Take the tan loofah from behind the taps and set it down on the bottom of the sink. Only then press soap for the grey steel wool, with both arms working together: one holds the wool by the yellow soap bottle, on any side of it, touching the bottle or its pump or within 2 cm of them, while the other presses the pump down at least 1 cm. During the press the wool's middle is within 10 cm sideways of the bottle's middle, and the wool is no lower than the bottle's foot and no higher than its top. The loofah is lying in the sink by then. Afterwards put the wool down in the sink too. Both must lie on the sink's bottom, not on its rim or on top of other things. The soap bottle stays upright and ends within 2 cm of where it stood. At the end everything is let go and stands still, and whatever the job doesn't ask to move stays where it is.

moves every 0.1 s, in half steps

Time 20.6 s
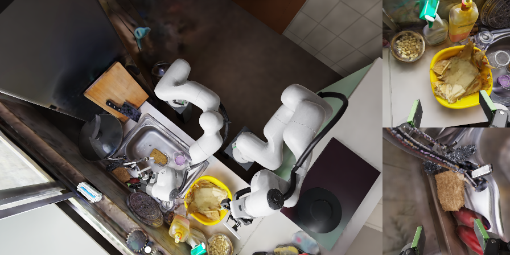C581 R406829215421560513559568543077e528760298 L545758183468587463422499563087e627715310

R467522499
R482514497
R497504497
Re496492498
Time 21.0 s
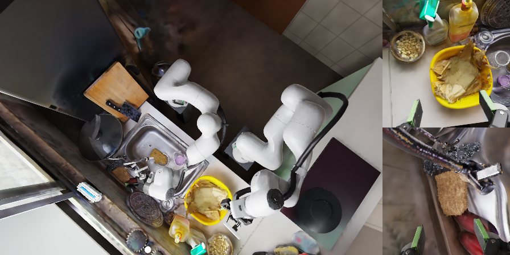C581 R402832215421560513559569543077e526762296 L545758183468587463422499563087e627715310

Re496492498
hold
hold
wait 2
R498504501505498496500
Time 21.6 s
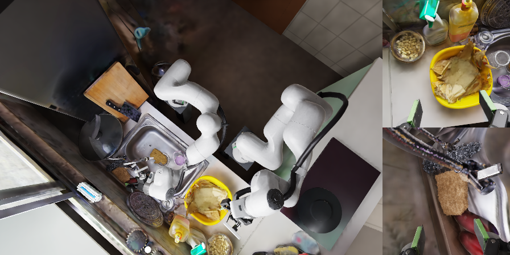C581 R402832215421560513559568544077e525760295 L545758183468587463422499563087e627715310

R497506503509498492500
R491508505515498484500
R490510504521496479500
R489514502525496473500
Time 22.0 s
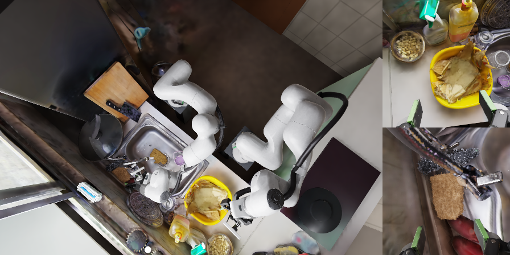C581 R401834216428567519565554553077e519755293 L545758183468587463422499563087e627715310

R490516504525496473500
R491516502523496477500
R493514504520496480500
R497510503514498485500
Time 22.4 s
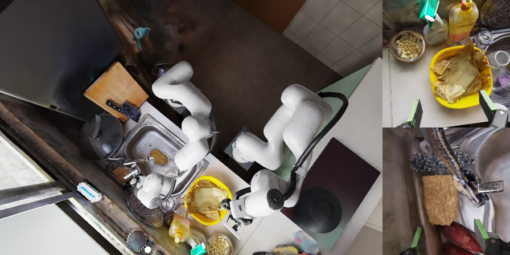C581 R399837217439574528570534562077e510750288 L545758183468587463422499563087e627715310

R498504501508498491500
R500502500505498496500
R503502500
hold
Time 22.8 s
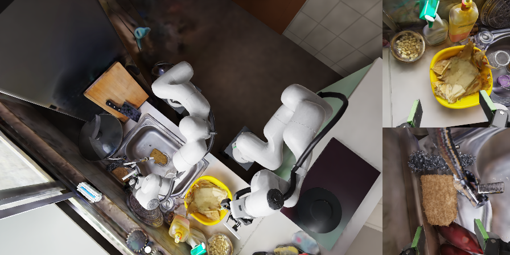C581 R399838217441575529571531564077e508749287 L545758183468587463422499563087e627715310

hold
hold
hold
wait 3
R500502500495500504495
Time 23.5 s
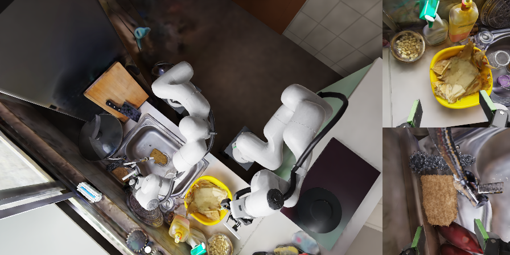C581 R399837217441575529571531563076e508749288 L545758183468587463422499563087e627715310

R498504501492500509495
R497508503482496519493
R497510503471494525500
R494512508471494525495
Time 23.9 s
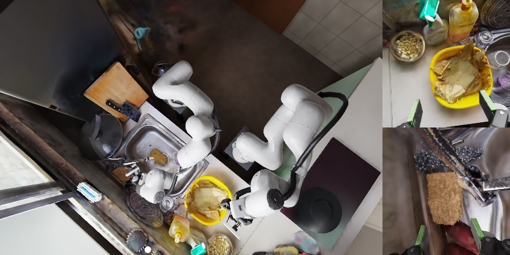C581 R398839217430569517564550559068e515753290 L545758183468587463422499563087e627715310

R491512508477496523500
R483514502485498513500
R480516501491500508500
R480518501
